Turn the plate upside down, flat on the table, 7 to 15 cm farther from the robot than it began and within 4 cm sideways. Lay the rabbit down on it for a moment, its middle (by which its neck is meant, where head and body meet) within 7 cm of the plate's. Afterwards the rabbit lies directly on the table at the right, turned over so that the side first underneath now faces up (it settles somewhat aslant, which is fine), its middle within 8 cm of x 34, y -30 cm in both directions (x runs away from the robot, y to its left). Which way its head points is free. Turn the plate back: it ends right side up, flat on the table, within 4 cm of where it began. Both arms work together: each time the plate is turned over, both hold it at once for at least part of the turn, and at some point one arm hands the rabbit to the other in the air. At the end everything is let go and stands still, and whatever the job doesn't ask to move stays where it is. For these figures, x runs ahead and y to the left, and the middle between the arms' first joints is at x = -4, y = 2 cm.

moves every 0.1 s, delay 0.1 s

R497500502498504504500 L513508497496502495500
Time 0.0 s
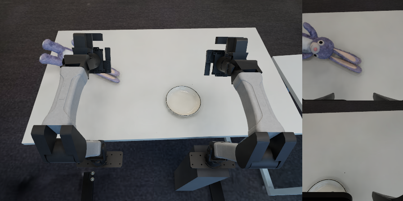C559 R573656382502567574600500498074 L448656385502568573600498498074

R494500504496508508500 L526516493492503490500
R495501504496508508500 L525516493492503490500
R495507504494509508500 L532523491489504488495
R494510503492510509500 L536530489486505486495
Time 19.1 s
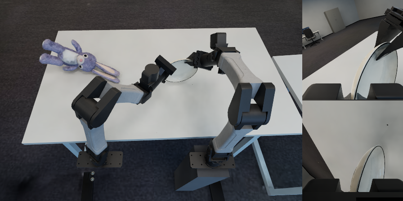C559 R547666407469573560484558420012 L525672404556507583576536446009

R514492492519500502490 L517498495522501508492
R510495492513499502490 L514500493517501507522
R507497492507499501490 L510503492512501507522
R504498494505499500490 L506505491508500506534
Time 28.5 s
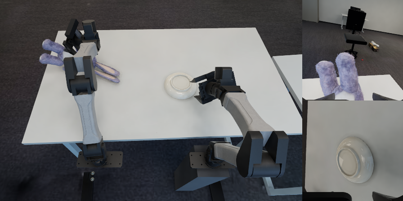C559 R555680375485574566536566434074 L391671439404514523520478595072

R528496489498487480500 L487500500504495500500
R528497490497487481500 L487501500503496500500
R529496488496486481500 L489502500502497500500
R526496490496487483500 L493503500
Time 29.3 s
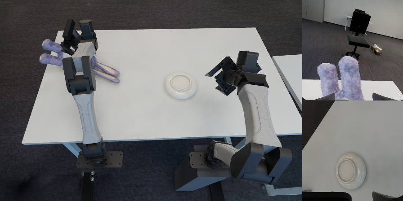C559 R572658373496570571571552453074 L387670439403513519515474595072

R530495494495484482500 L502500501
R526501495494486485500 L502500501
R528500497494485483500 L502500501
R529502497493485483500
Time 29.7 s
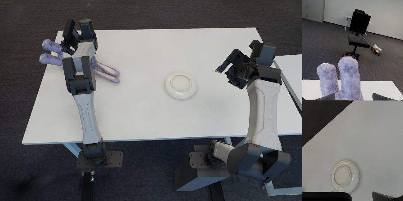C559 R579650372499568574582543462074 L387670439403513519515473595072

R526505499493487486500
R524507500494486486500
R522511500493486487500
R521512500493487487500
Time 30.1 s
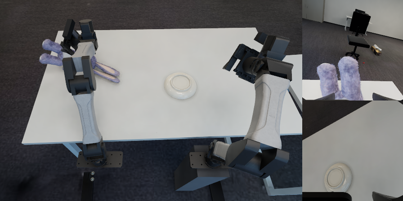C559 R587642372501565576592529474074 L387670439403513519515473595072

R516516500492490491500
R515518501492490491500
R515519502492491491500
R516520502492491491500
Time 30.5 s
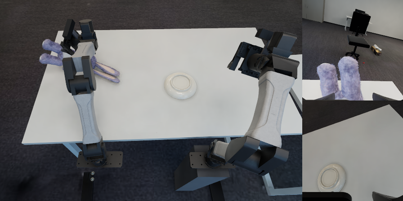C559 R590640372502564577596520481074 L387670439403513519515473595072

R515520502492491491500
R513522502492494494500
R512525503493492492500
R512527505493491490500
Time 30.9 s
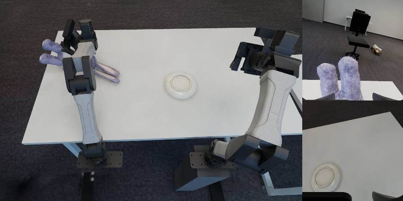C559 R592639373502563578599511488074 L387670439403513519515473595072

R513529506493490488500
R510532503492492492500
R507534500490495496500
R505536498489497499500
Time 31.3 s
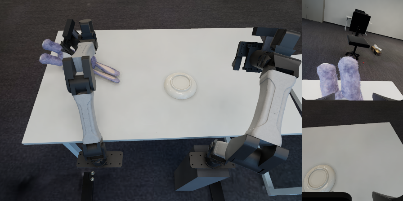C559 R594637375503559580600501496074 L387670439403513519515473595072

R504535498489498500500
R504535498489498501500
R504535498489499501500
R504530499491499501500
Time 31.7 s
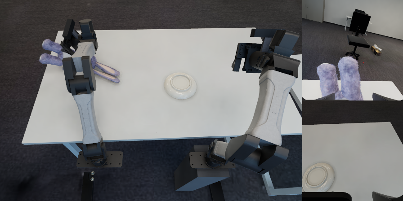C559 R594639375503561579600499497074 L387670439403513519515473595072

R503522499493500501500
R503511499496500500500
R502503499
R502501499
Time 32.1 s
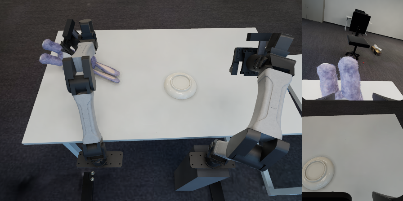C559 R595645375501566575600500499074 L387670439403513519515473595072

R502501499
hold
hold
hold
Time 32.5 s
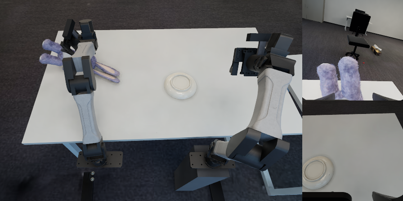C559 R595646374502567574600499498074 L387670439403513519515473595072

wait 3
L487505502500499500500
L475510505
L477510504
L471512502498498500500
L472508502
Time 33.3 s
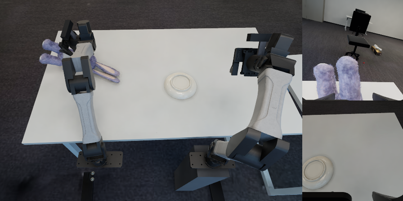C559 R595646374502567574600499498074 L383673440403513518514474595072

L475506504
L478505503
L483504502
L485503502
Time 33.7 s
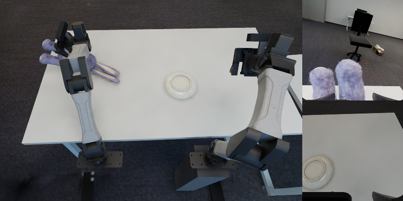C559 R595646374502567574600499498074 L376676441402514517513474596072

L487503502
L487502502
L486503501
L486503501
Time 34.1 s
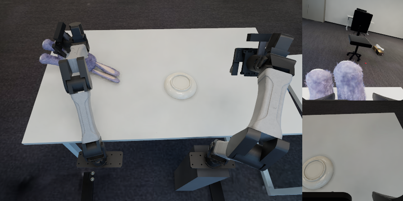C559 R595646374502567574600499498074 L373677442402514517514475596072

L486503501
L488502501
L491500500
L494499499
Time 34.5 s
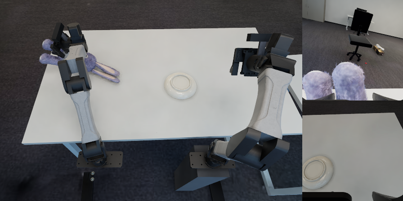C559 R595646374502567574600499498074 L370679442402514517513475596072

L495498499
L495498499
L495499499
L495499499
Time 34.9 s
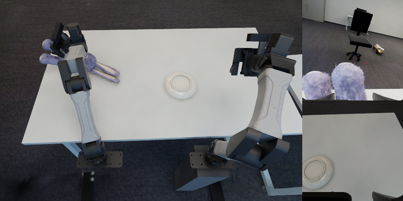C559 R595646374502567574600499498074 L370678442403514518514474596072

L496500499
L498500499
hold
hold
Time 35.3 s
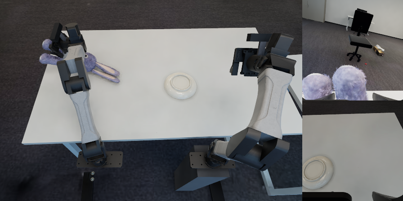C559 R595646374502567574600499498074 L369678442402513517513474596072

hold
L501501500500500500460
L501501500500500500460
L501501500500500500460
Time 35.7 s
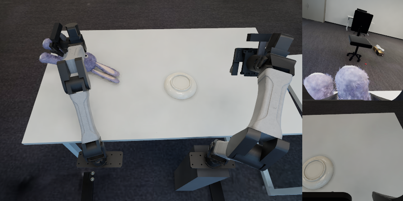C559 R595646374502567574600499498074 L369678442402513517513474596043

L501500500500499500460
L501500500501499500460
L501500500501499500460
hold
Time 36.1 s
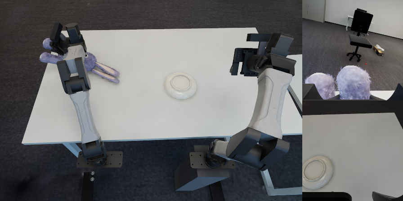C559 R595646374502567574600499498074 L369678442402513517513474596042

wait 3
L500489500
L500478499
L500463499
L500449500
L509447501504508501490
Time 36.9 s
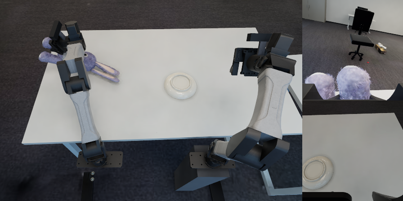C559 R595646374502567575600499498074 L369674442403516516512479597042

L518450500505517502490
L532459496502521501490
L542458494499522501490
L550455497501522501490
